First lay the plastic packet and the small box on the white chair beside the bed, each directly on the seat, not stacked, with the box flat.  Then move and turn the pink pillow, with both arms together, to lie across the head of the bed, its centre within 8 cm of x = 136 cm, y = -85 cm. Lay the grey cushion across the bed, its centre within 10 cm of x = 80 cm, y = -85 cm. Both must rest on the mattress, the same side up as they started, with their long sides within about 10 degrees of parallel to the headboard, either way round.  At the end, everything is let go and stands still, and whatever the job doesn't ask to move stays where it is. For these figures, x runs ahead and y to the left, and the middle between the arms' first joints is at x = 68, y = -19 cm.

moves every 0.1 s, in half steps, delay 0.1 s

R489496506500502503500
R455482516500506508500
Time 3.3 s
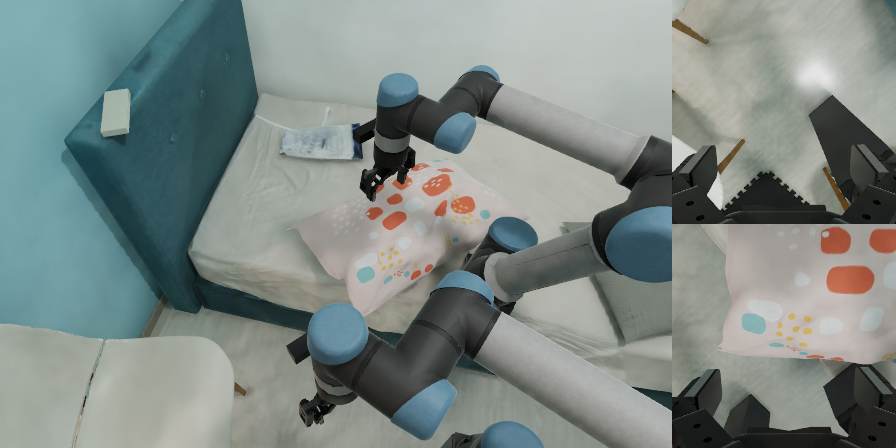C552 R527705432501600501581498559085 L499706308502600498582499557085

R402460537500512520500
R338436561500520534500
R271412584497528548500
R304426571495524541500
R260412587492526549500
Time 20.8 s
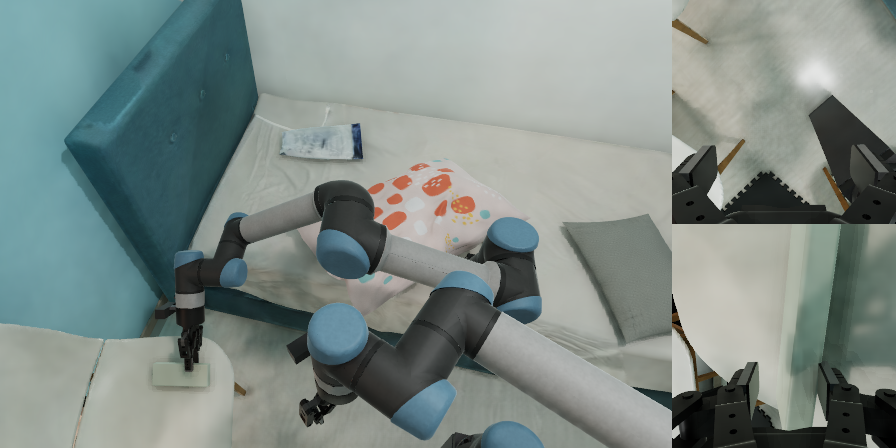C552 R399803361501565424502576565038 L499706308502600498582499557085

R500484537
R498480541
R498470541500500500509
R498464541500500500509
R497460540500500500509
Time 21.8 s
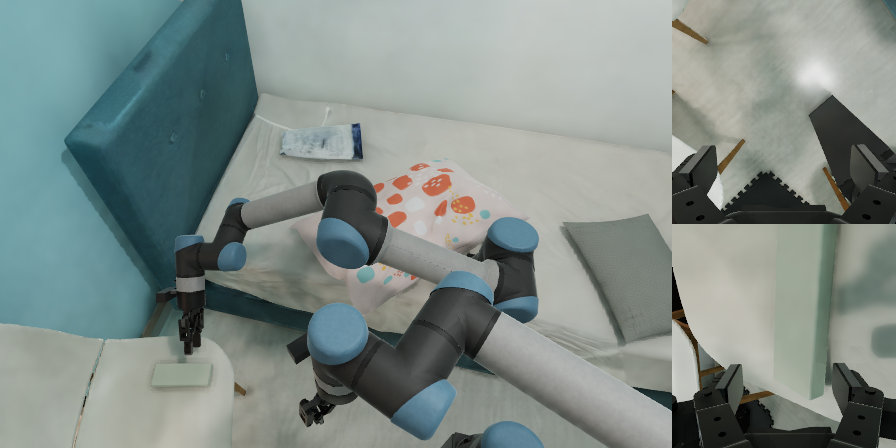C552 R399797370502564423502576564063 L499706308502600498582499557085

R498454530500500500517
R498452530500500500517
R500454528500500500517
R500460523500500500506
R497468517
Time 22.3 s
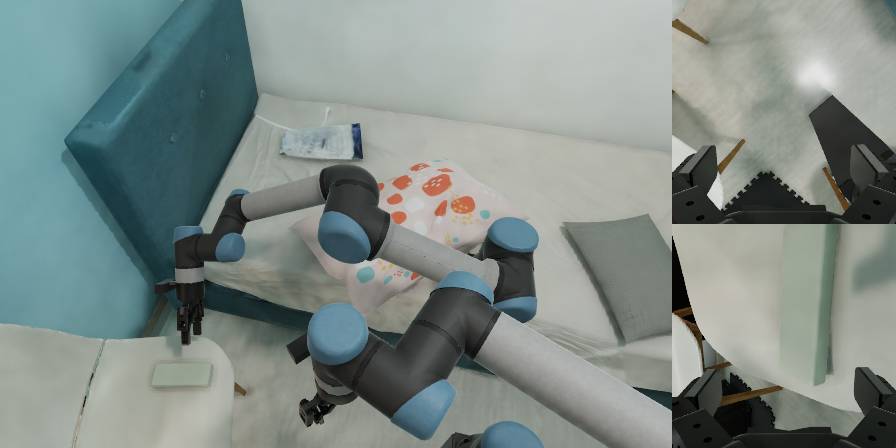C552 R399792374502564423502577564085 L499706308502600498582499557085

R497476511
R497482508
R496484507
R497484506
R497486506
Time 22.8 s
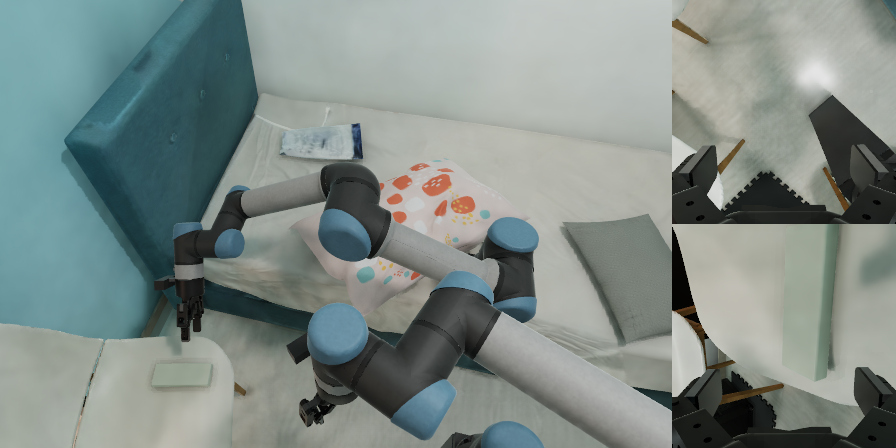C552 R399790375502564423502577564085 L499706308502600498582499557085

R499490504
R499494501
hold
hold
hold
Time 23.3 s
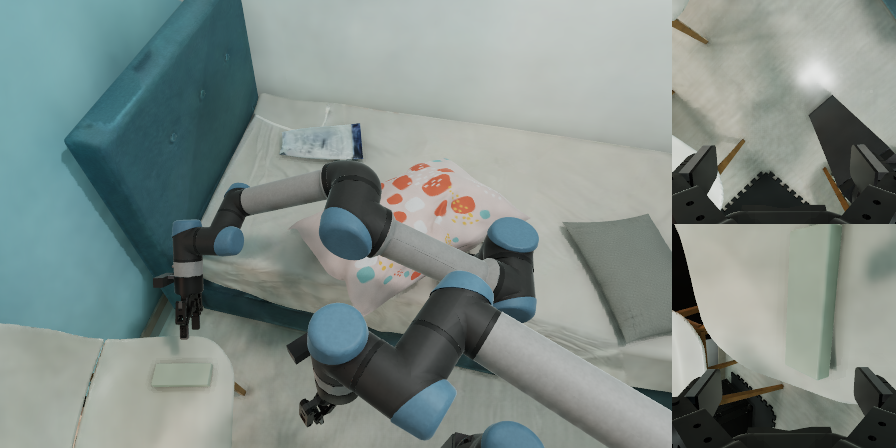C552 R398788376502564424502576564085 L499706308502600498582499557085

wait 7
R499504504501500501500
R494504517501500504500
R487508538504496510500
R477510565506494514500
R468514596510490521500
R459516627514488526500
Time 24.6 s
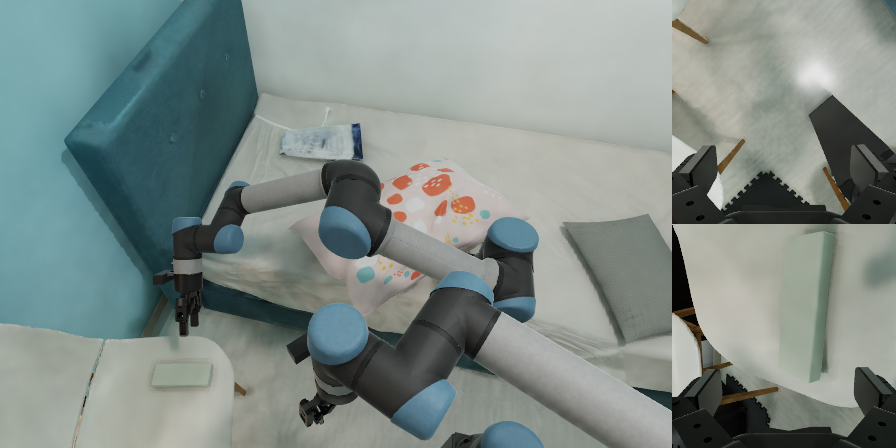C552 R397789379500566424498576565085 L499706308502600498582499557085

R453518658517484531500
R450520686519480534500
R451522713524476538500
R455522740526474541500
R463522763529470544500
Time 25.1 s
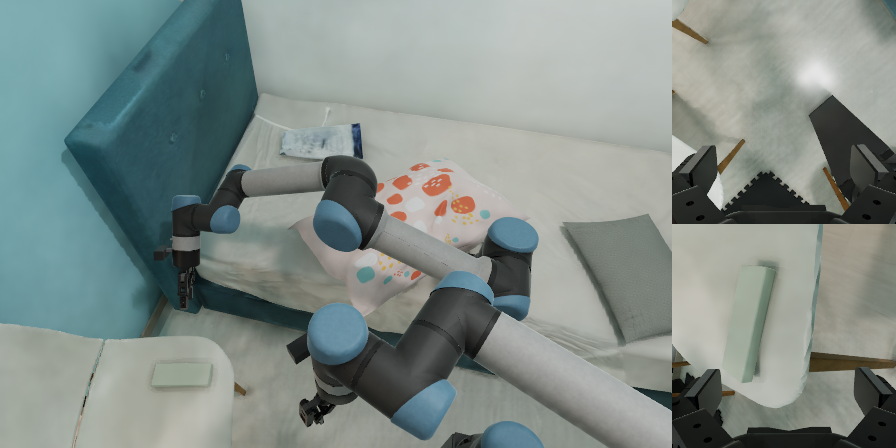C552 R388791406494572431477566572085 L499706308502600498582499557085

R475518709524476533500
R485518725525474534500
R496518742528470534500
R508518777534466537500
R510516725528472529500
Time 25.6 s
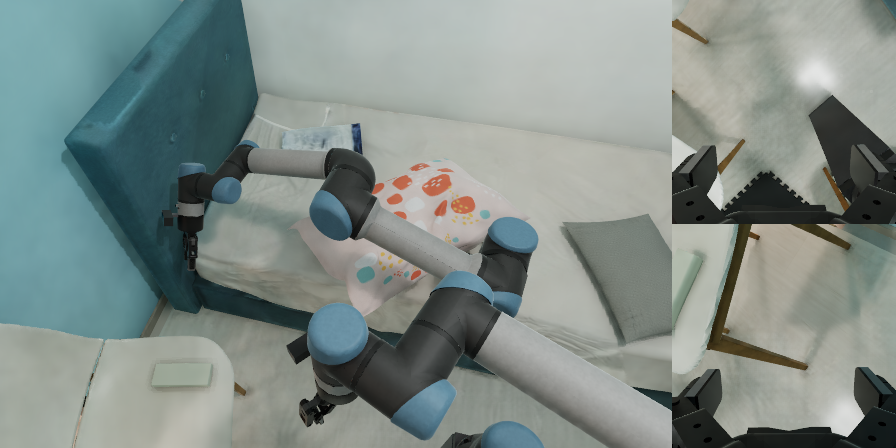C552 R385793442488580441455549575085 L499706308502600498582499557085

R524514745531468529500
R540514763534464529500
R536512711527472521500
R554512738531466523500
R574510758534462523500
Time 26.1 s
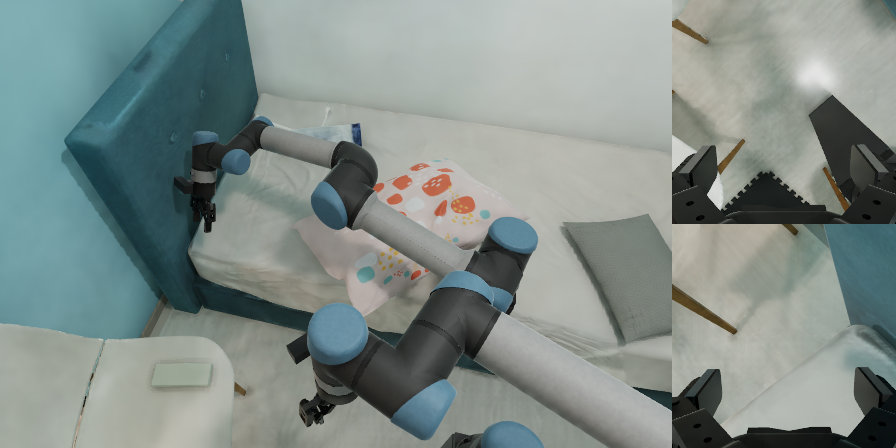C552 R388795478485586452437529572085 L499706308502600498582499557085

R564508709527470516500
R584508734531464517500
R605506750534460514500
R590506700528468512500
R612504718530464510500
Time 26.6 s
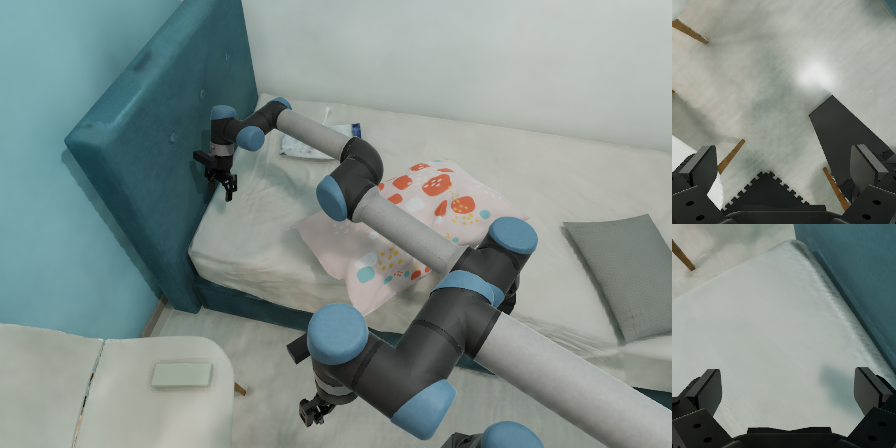C552 R398795510484591463423512563085 L499706308502600498582499557085

R633504728532460507500
R611504682525468506500
R634502697530462505500
R652500704530460502500
R624496661524468502500
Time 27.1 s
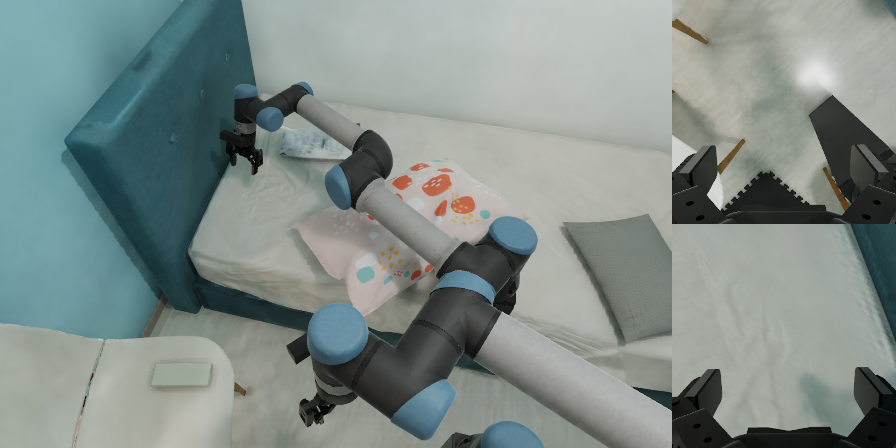C552 R417796543486596475412499547085 L499706308502600498582499557085

R645490671525464500500
R661486673527462499500
R681484679527460496500
R648486640521468496500
R654484635520468495500
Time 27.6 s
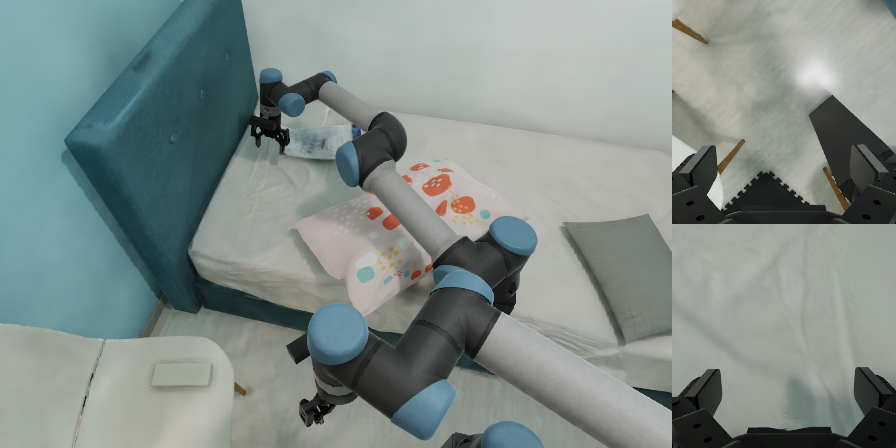C552 R438796567489598485405494530085 L499706308502600498582499557085

R660482626518468493500
R668482623520466492500
R671480618518466490500
R664480605518468490500
R650482591516472490500
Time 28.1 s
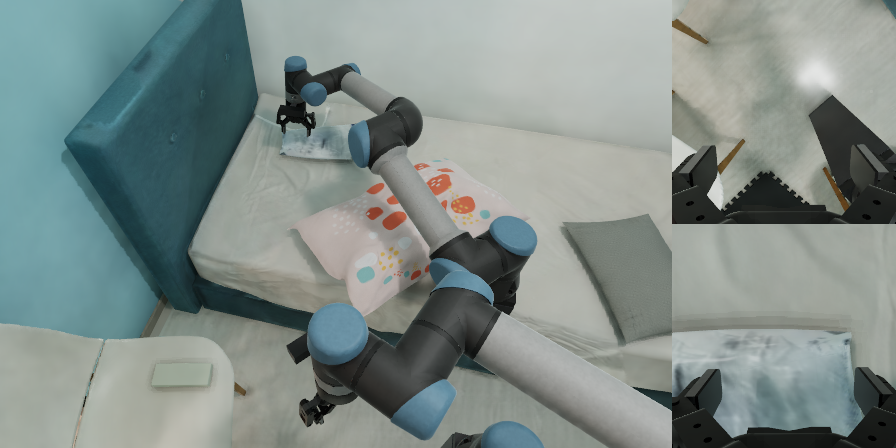C552 R461794585495600494401496513085 L499706308502600498582499557085

R631482574511476492500
R605484556510480493500
R576486540506486494500
R551488526504492496500
R530490516
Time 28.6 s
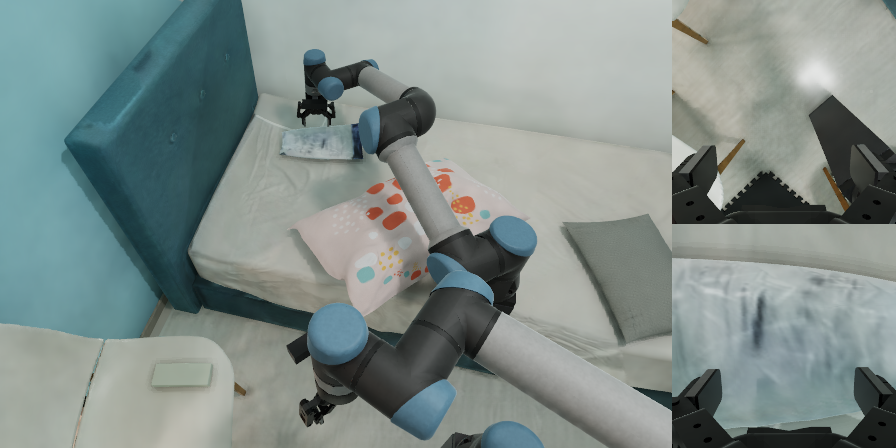C552 R480793596500600499400500500085 L499706308502600498582499557085

R517492509
R510492504
R507492504
R506492503
R504492504
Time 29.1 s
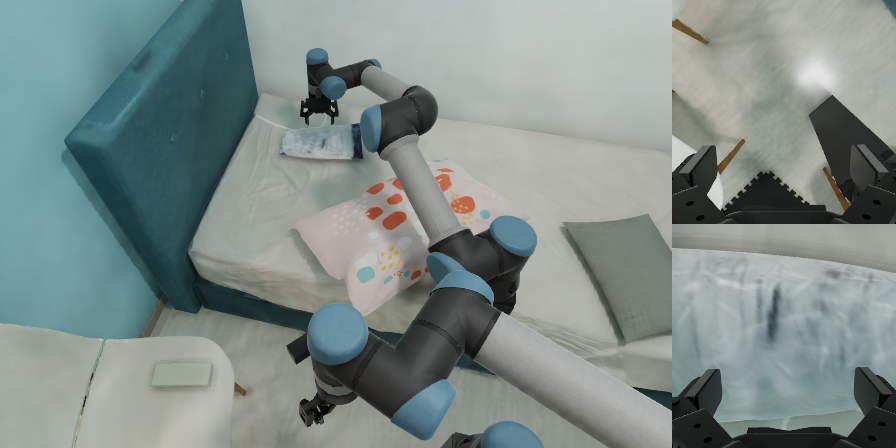C552 R482793597500600500400500499085 L499706308502600498582499557085

R503494503
hold
hold
hold
hold
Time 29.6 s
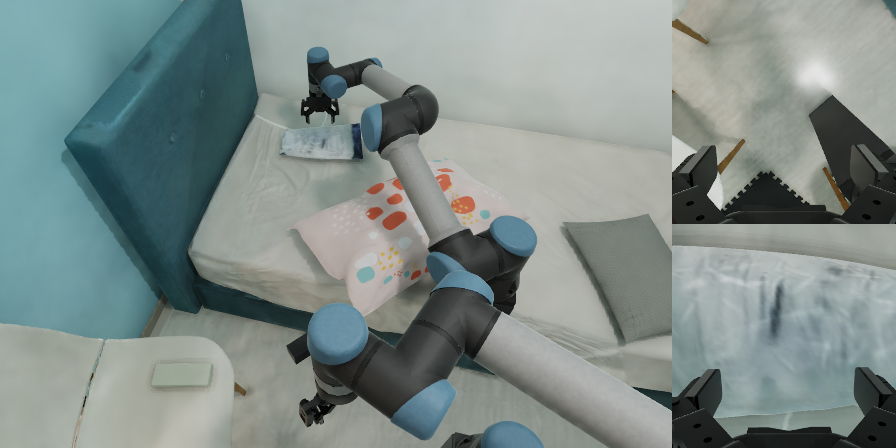C552 R482792597500600500400500499085 L499706308502600498582499557085

hold
R500514497 L497506506501502501500
R500526497 L493512510501504504500
R500536497 L490518515503506506500
R501548496499502501500 L487522521503508509500
R503556494 L486524522504508510500
R503560494499504501500 L487524524504508510500
R503562494 L486526525504510510500
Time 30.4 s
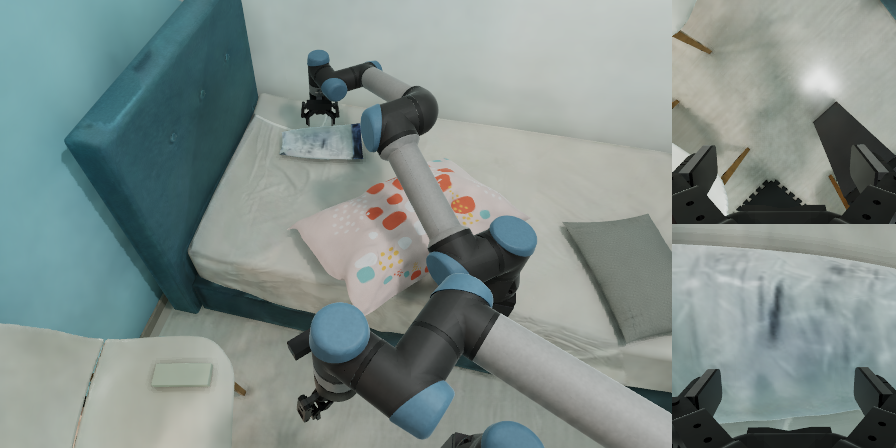C552 R482795597500600500400500500085 L497708311499600499584501554085

R503562494 L486528525504510510500
R503564494 L484530527506510511500
R503556494499504499500 L487526521504510510500
R503556494 L487526521504508510500
R503558494 L487524521504510510500
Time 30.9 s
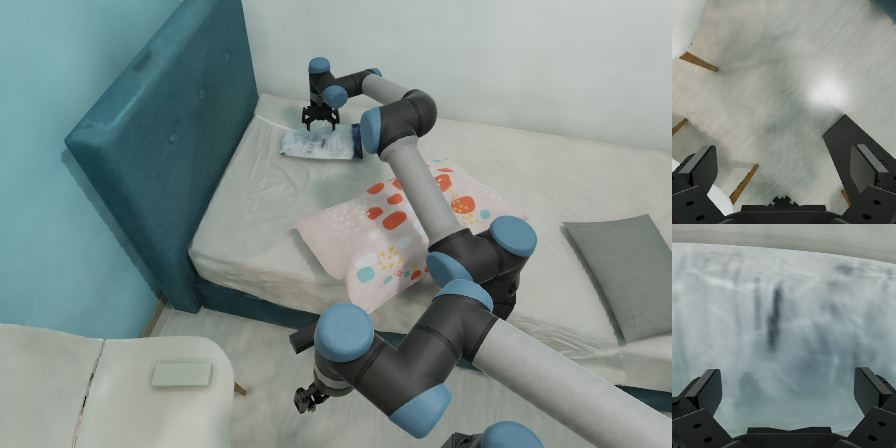C552 R482802597499600500400499501085 L495712314494600502586504550085

R503556494 L487524521504508507500
R501558496 L487526524504510510500
R501558496 L484528527504510510500
R501550496 L487524521503508509500
R500546497 L487524521503508509500
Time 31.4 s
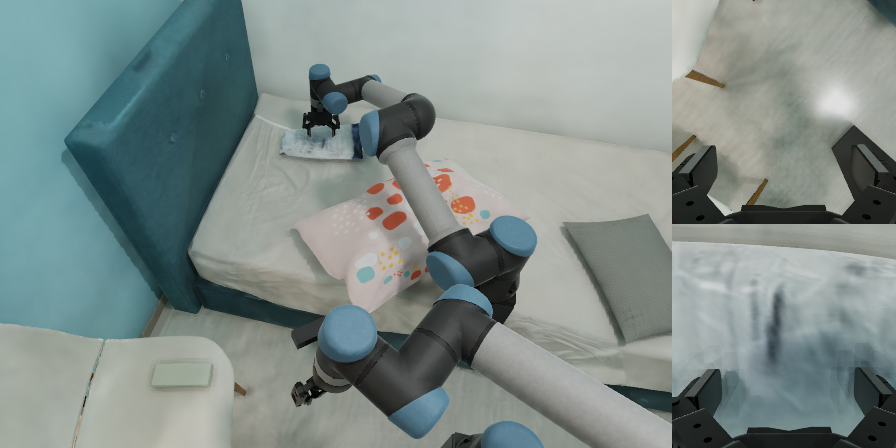C552 R483808597500600500400500502085 L493716318489599505588508546085

R500542497 L488524520504508507500
R501534499 L487526521504508507500
R500530497 L487526521504508507500
R492526489499506499500 L486528522504510510500
R483522480499514499500 L486530525504510510500
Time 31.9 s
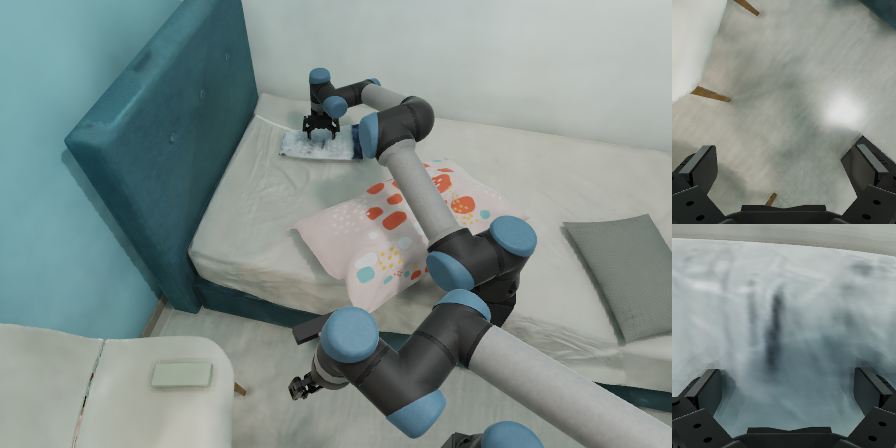C552 R483812597500600500400500502085 L490719321485598508590511543085

R480520477499516499500 L486526522503510509500
R473518470499518499500 L487526524503508509500
R469518466497520500500 L486526522503508509500
R465516461499522501500 L487528524504508510500
R462514459499524501500 L487528524504510510500
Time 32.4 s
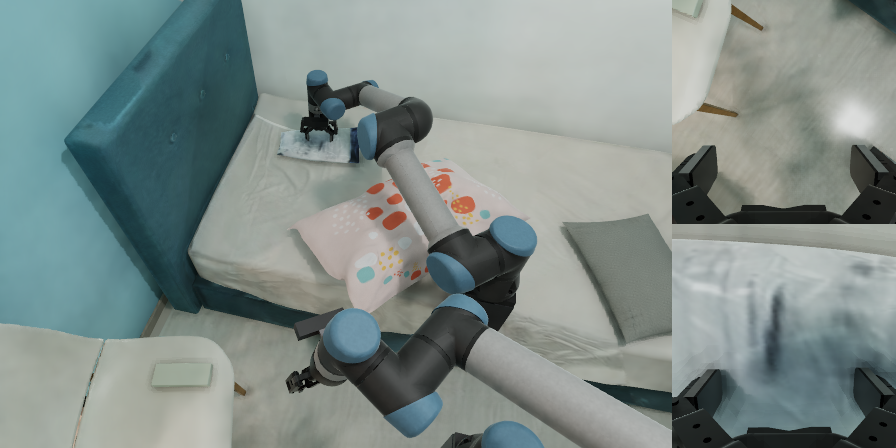C552 R480813595500600501401500512085 L488723325480597511591514539085

R461514457499524501500 L487528521504510510500
R459514459497524500500 L487528521503510509500
R458514457499524499500 L486528522503510509500
R458514457499524499500 L486528522503508509500
R457512456499524499500 L487528524504508510500
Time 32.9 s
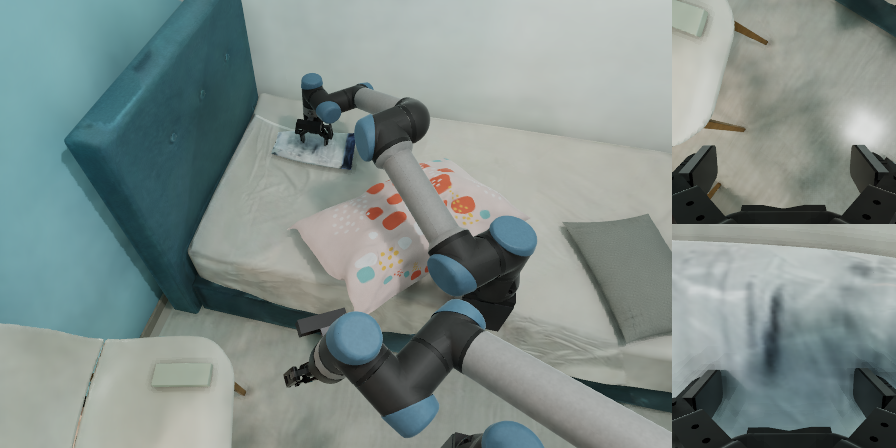C552 R475813590500600501403499525085 L486727329476596514592518535085

R459512456497524500500 L487528524504508510500
R459512456497522500500 L487528524504510510500
R459512456497522500500 L486528525504510510500
R458512457497522500500 L486530525504510510500
R457512456499522499500 L484530527504510510500
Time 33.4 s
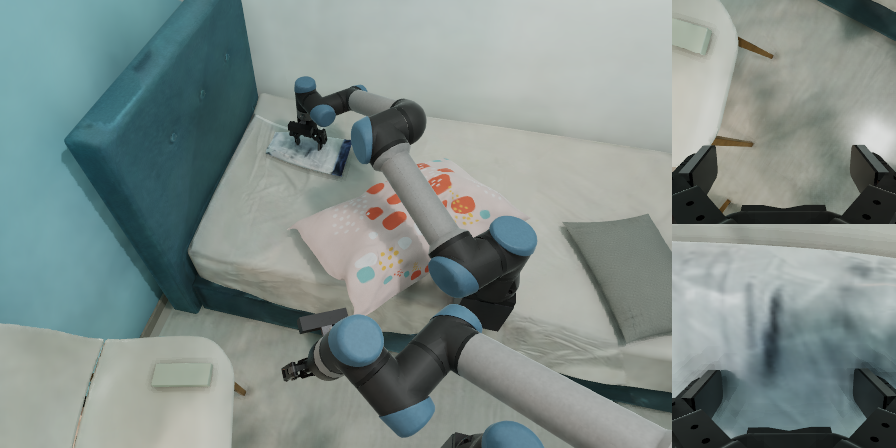C552 R470813586500600501406500535085 L484730332472594517592522531085

R457512456499522499500 L484530527504510510500
R462512461499520499500 L487526521503508509500
R464512463497520500500 L487526521503508509500
R465512461497520500500 L487526521503508509500
R462512461497520500500 L486528522504510510500
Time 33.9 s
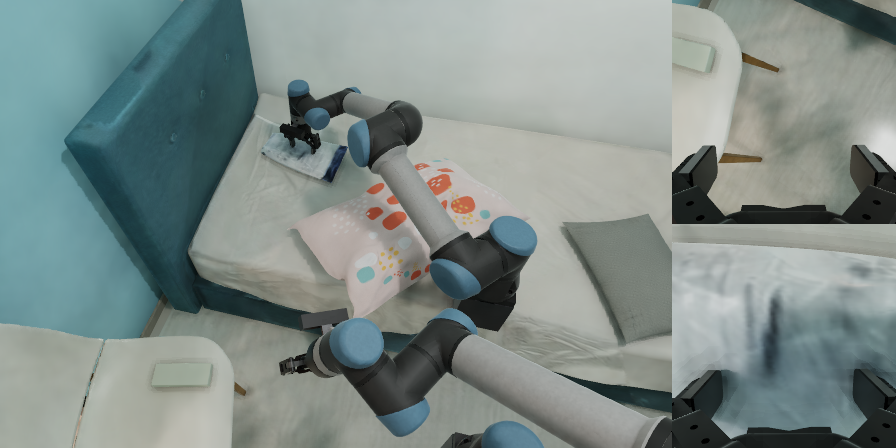C552 R464813581500600501411500546085 L482734336468592521593526528085

R459512459497520500500 L487530524504510510500
R458512457499520499500 L486530525504510510500
R462512461499518499500 L488526523503508509500
R462514461499518499500 L487526521503508509500
R464514460500518500500 L487526521503508509500
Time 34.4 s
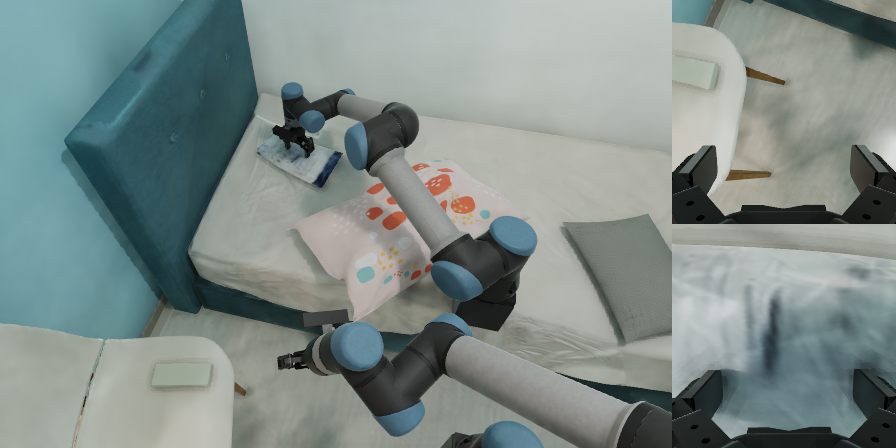C552 R459813576500600501416500555085 L479737339464590525592530524085

R462514459499520499500 L487526521503510509500
R461516457497520500500 L487528524504510510500
R461514457497520500500 L487528524504510510500
R461514457497520500500 L487528524504510510500
R461516457497520500500 L487528524504510510500
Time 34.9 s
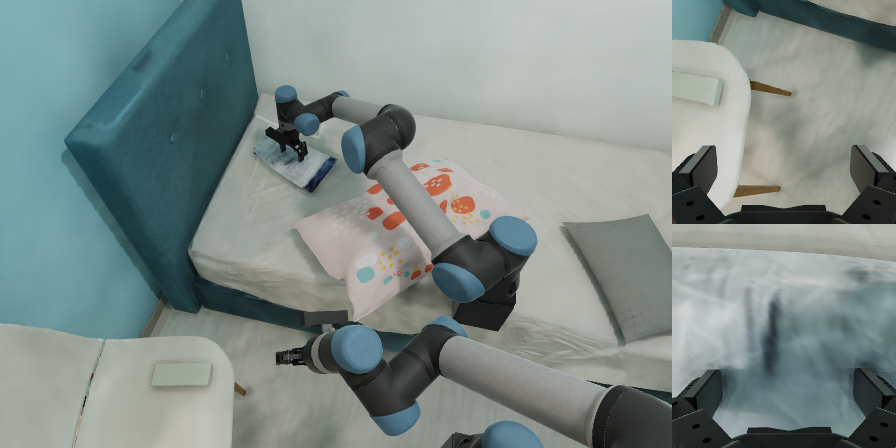C552 R454812572500600501423499563085 L477741343461588528592534520085

R461518457499520499500 L487528524504510510500
R459518456499520499500 L487530524504510510500
R459518456499520499500 L486530525504510510500
R459518456499520499500 L486530525504510510500
R459518456499520499500 L486530525504510510500
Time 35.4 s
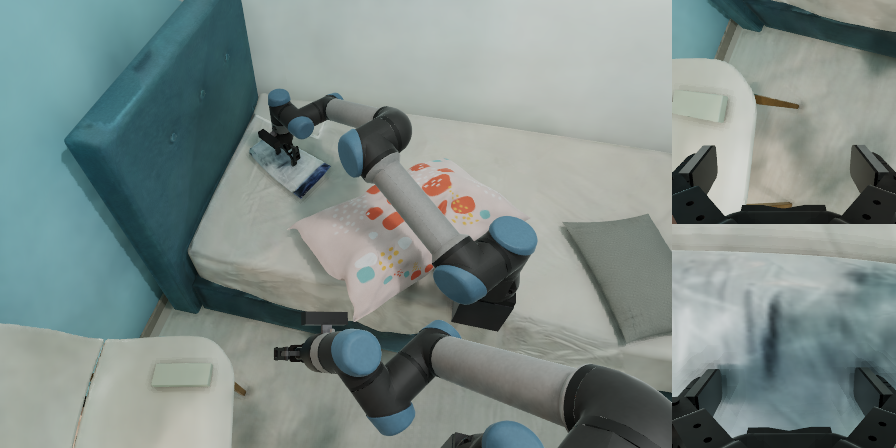C552 R448812567500600501430499571085 L475745347458585532591538517085

R468518461499516499500 L490526521504508507500
R468518461497514500500 L490524521504508507500
R469518460497514500500 L490524521504508507500
R468518459497516500500 L490526521504508507500
R465518456499516499500 L488528523503508509500
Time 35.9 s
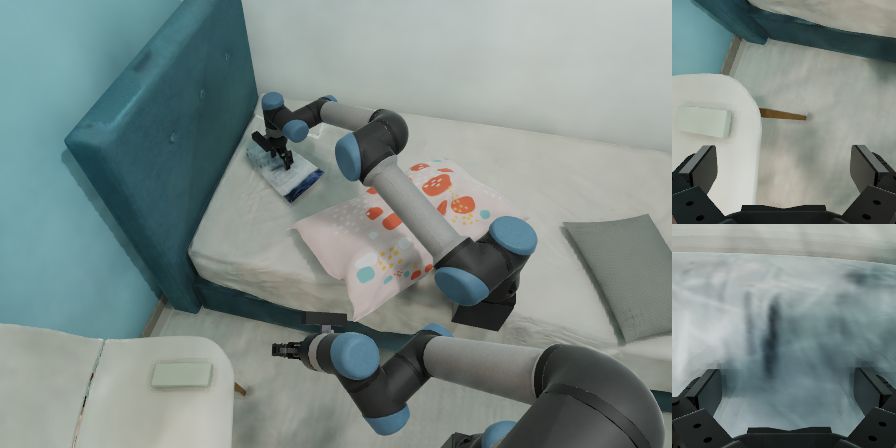C552 R443812563499600501436499577085 L473748350456582536590542514085

R464518454499518499500 L488528523503510509500
R464518454499518499500 L488528525503510509500
R467518457499516499500 L488526523503508509500
R467518457499516499500 L488526523504508510500
R467518457497516500500 L488526523504510510500
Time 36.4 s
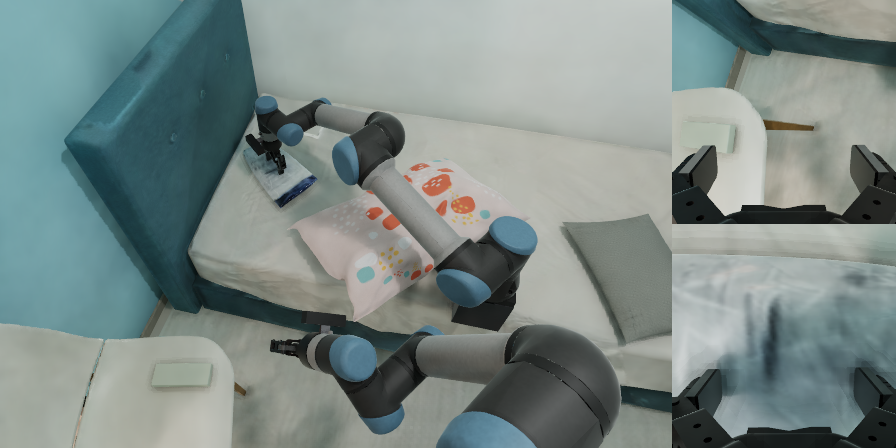C552 R438812557499600501445499583085 L470752354453579540588547511085

R467518454497516500500 L487528524504510510500
R465518453497516500500 L488530525504510510500
R465518453499516499500 L487530527504510510500
R465518453497516497500 L487530527506510509500
R465518453497516497500 L486528528506510509500
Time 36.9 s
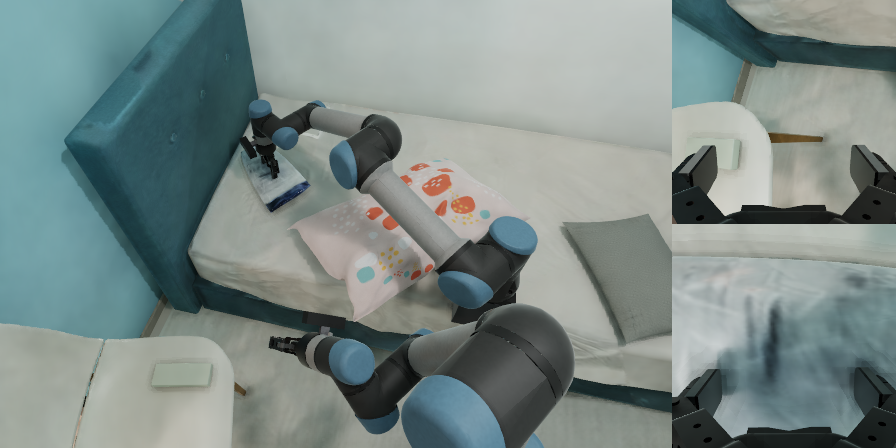C552 R433812553499600501451499587085 L469756357451576544586551508085

R472518460497514497500 L488522523504508507500
R474516459499514499500 L487522521504508507500
R474516456499514499500 L487520521503508509500
R472516454499514499500 L486522522504508510500
R472516452499514499500 L484524524504508510500
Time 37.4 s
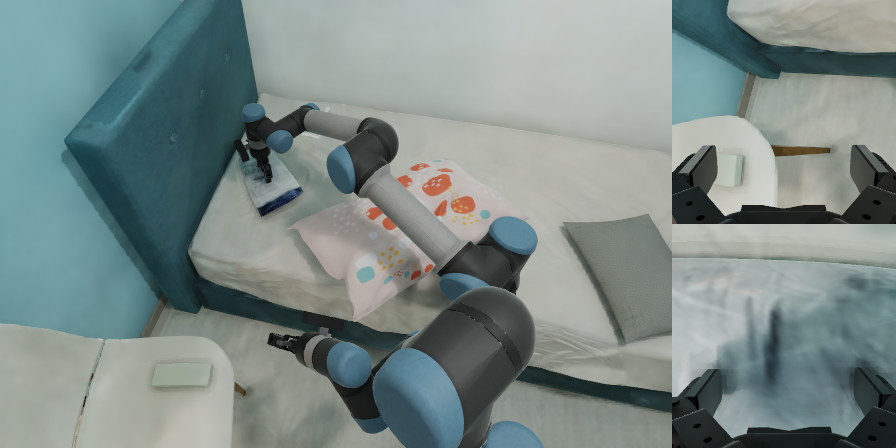C552 R429812547500600501459499591085 L467760361450572548584554505085

R471516450499514499500 L486524525504508510500
R469516449499514499500 L486526525504510510500
R469516449499516499500 L486526525504510510500
R471516453497514500500 L486524525506510509500
R472516452497514500500 L484524524506508509500
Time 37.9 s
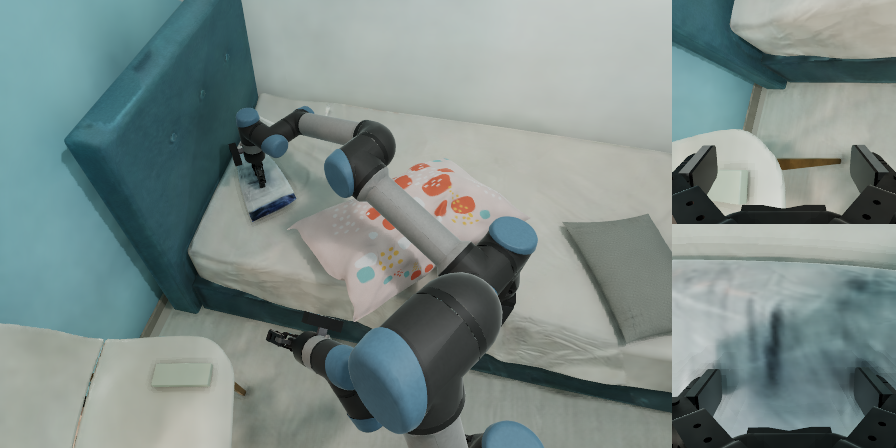C552 R424812541500600501466499594085 L465763365449569552581559502085

R474516450497514500500 L484524524506508509500
R474518447499514499500 L484524524504508510500
R475518446499514499500 L484524524504508510500
R475516446499514499500 L484524524504508510500
R475516446499514499500 L486526522504510510500
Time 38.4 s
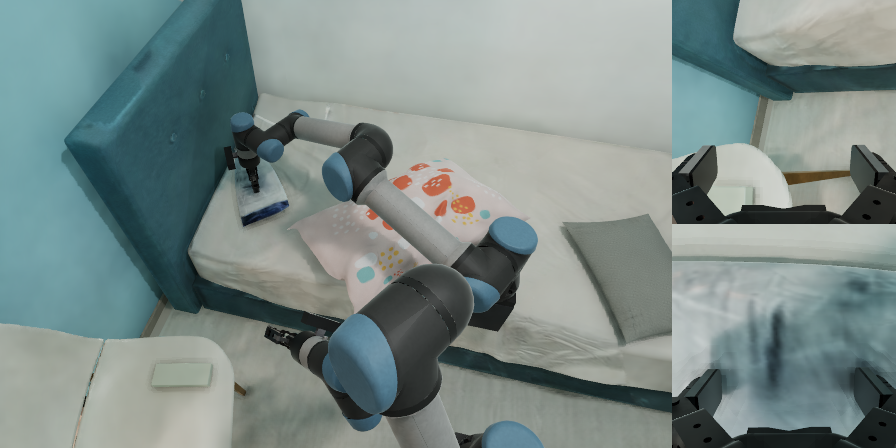C552 R420813535500600501474499596085 L462767368448565556578562500085

R475514446499514499500 L487526524504510510500
R475512446499512499500 L487526524504510510500
R478512446499512499500 L487524524506508509500
R479512445499512499500 L486524522506508509500
R481512443499512499500 L484524524506508509500
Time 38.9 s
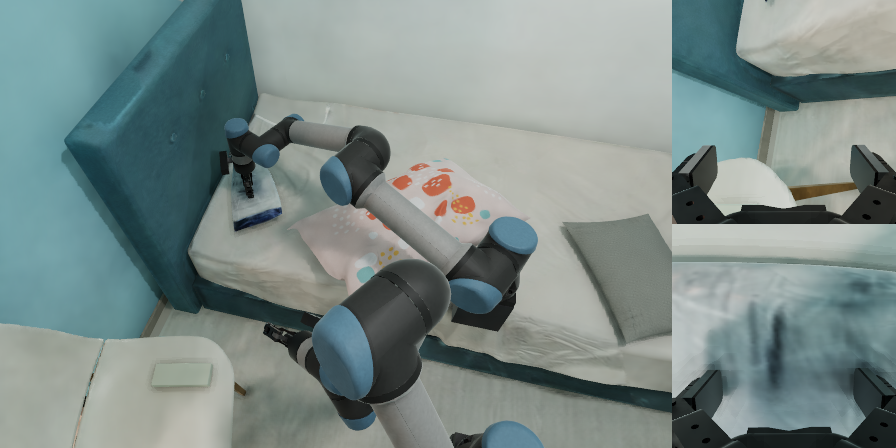C552 R417813530500600501480499598085 L461770372448561560575566498085

R482512442499510499500 L484526524504508510500
R482512442499510499500 L484526524504510510500
R484510440499510499500 L484526524504510510500
R484510440499510499500 L484526524504510510500
R484510443499510499500 L486526522503508509500
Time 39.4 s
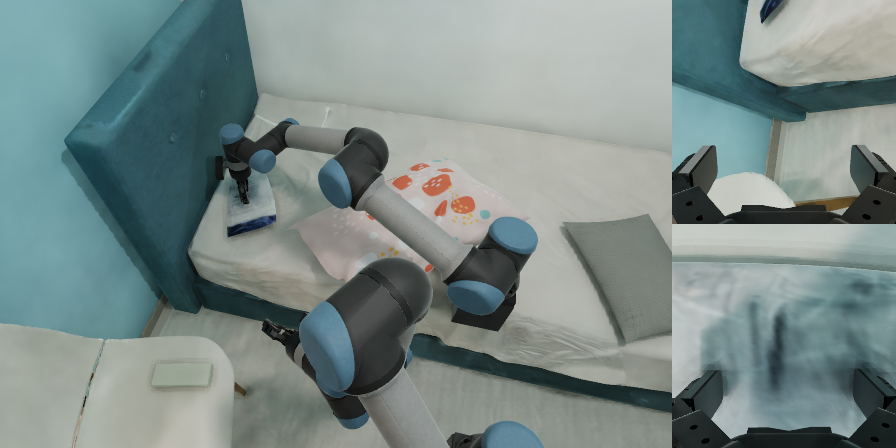C552 R414813523500600501486499599085 L458774375448557563572570497085

R486510443499510499500 L486526522503508509500
R488510442499510499500 L487526524504508510500
R489510440500510500500 L487526524504508510500
R492510441500510500500 L487526524506508509500
R492510441500510500500 L486526522506510509500
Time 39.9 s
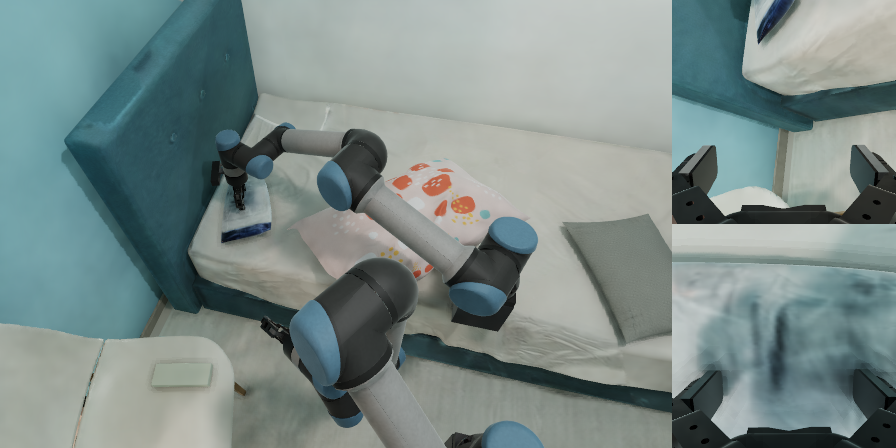C552 R412813516500600501491499600085 L456777379448553567568573495085

R492510441499508499500 L486526522506510509500
R492510441499508499500 L484526524504510510500
R494510442497508500500 L486526522504508510500
R495510441497508500500 L486526522504508510500
R498510441497508500500 L486526522504508510500
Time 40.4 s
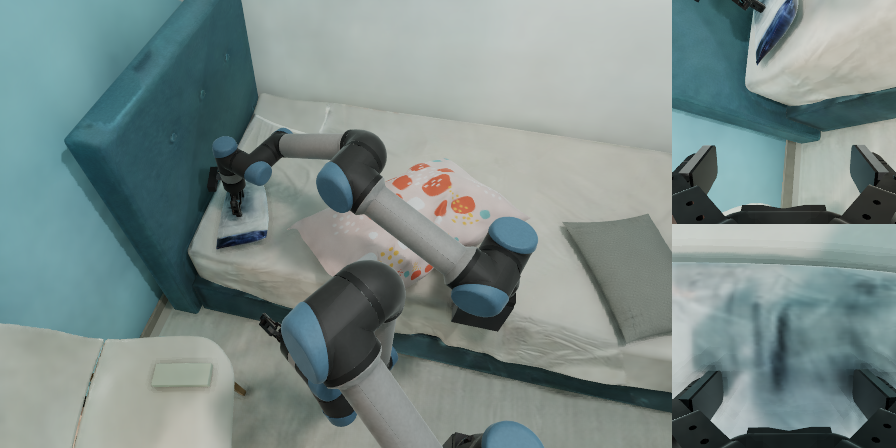C552 R411813508500600501497499600085 L454781383449548571564577494085

R499510439499508499500 L486526522504508510500
R501508441499506499500 L486526522504508510500
R502508439499506499500 L487526524504510510500
R502508439500506500500 L487526524504510510500
R502508439500506500500 L487526524504510510500
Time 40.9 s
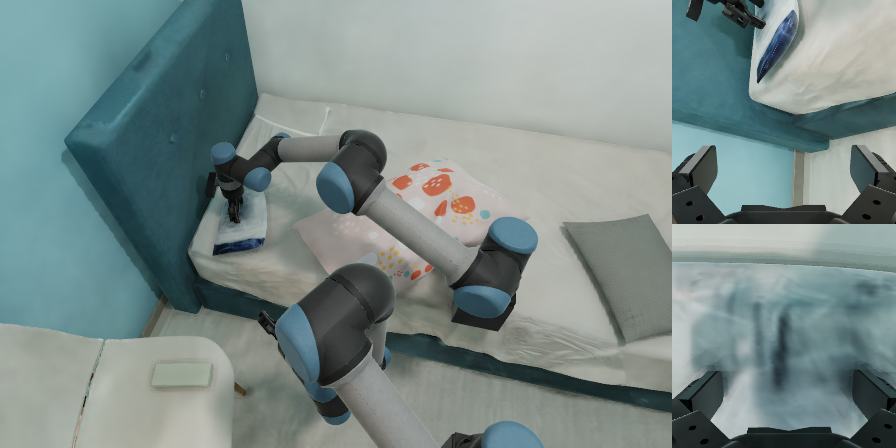C552 R411813500500600500501500600085 L452785386450544574559580493085

R502508442500506500500 L486526522504508507500
R505508442 L486526522504508507500
R506508443499506499500 L486526522504508507500
R508508442 L486526522504508510500
R509508441 L486526522504508510500
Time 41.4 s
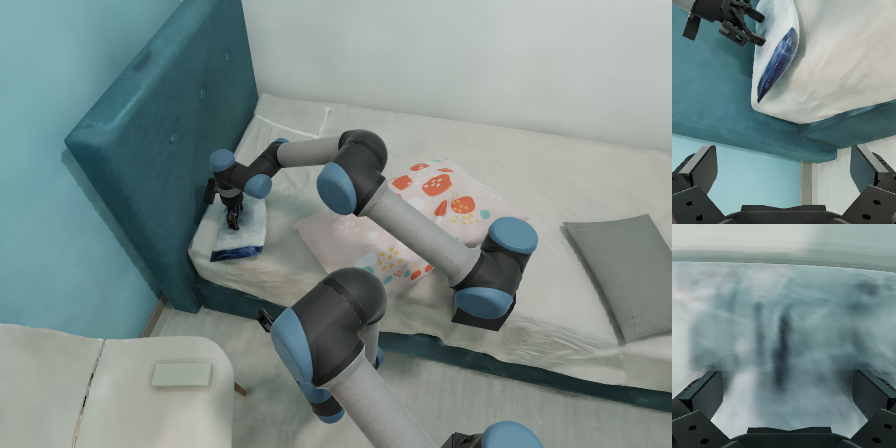C552 R412813494500600501503499600085 L450788390451541577556582492085

R509508441499504499500 L486526522504510510500
R509508441 L486526522504510510500
R511508442500504500500 L486526522504510510500
R511508442500504500500 L486526522504508510500
R513508442 L486526522504508510500
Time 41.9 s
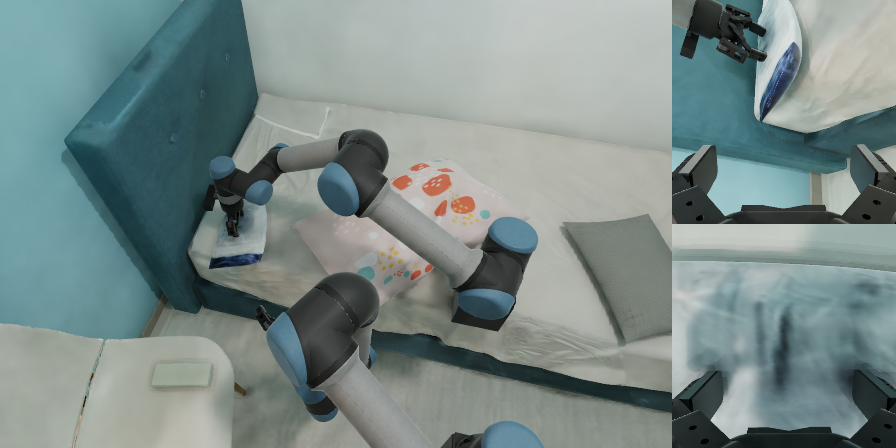C552 R413813486500600500506500600085 L448791393453536580551585491085

R515508444499504499500 L487526524504508510500
R518508444 L487526524504508510500
R518508444 L487528524504510510500
R518508444499504499500 L486528522506510509500
R518508444 L486528522506510509500
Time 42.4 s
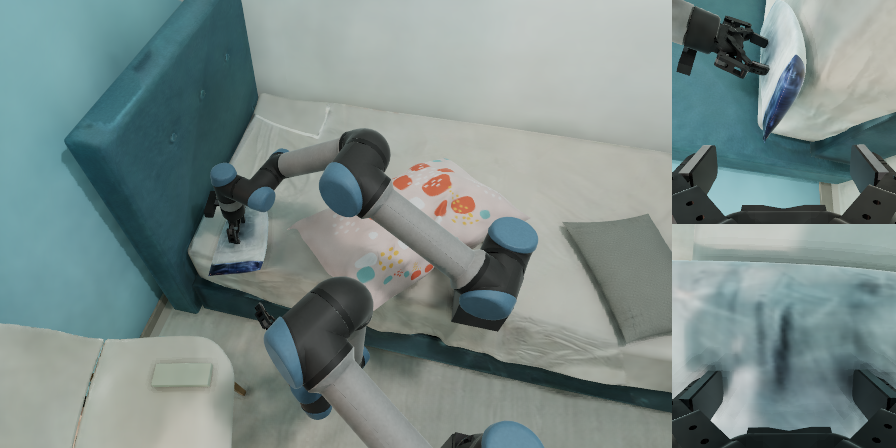C552 R415813478500600500508500600085 L446795397455532583546588491085

R518508444 L486528522506508509500
R519508445 L487526521504508510500
R519508445 L487526521504508510500
R519508445500502500500 L487526521504508510500
R520508444 L487526521504508510500
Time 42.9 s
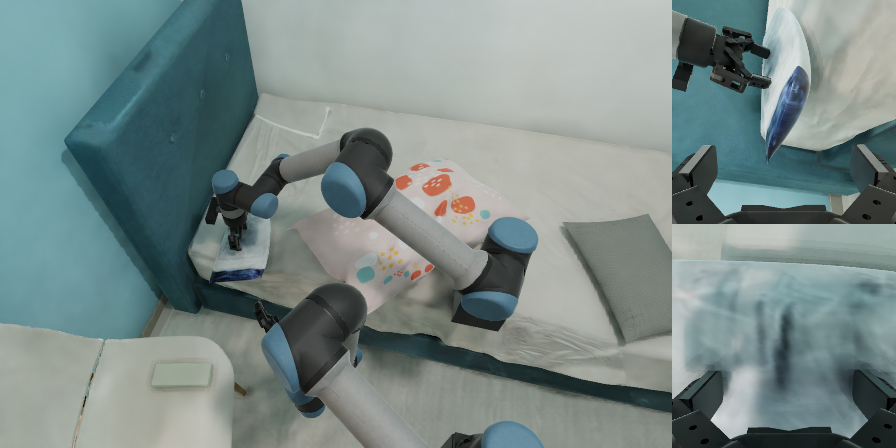C552 R417813472500600500509500600085 L444799401457527586541591492085

R520508444 L486526522504508510500
R522508445 L486528522503510509500
R522508445499502499500 L486528522503510509500
R522508445 L486528522503510509500
R522508445 L487528521504508510500
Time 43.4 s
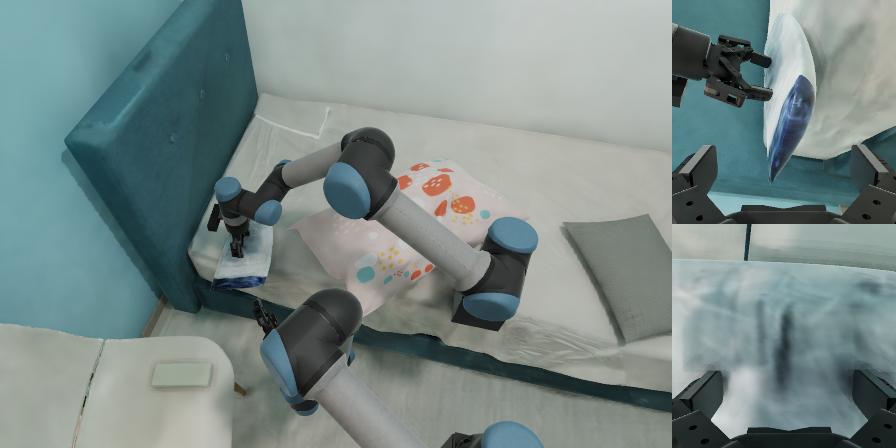C552 R420813465500600501510499599085 L442803405460523589536593492085

R517508455 L487526521506508509500
R514508466 L487526521506508509500
R510508476 L488526520504508507500
R506508483 L488526520503508509500
R504500487 L488526520503508509500
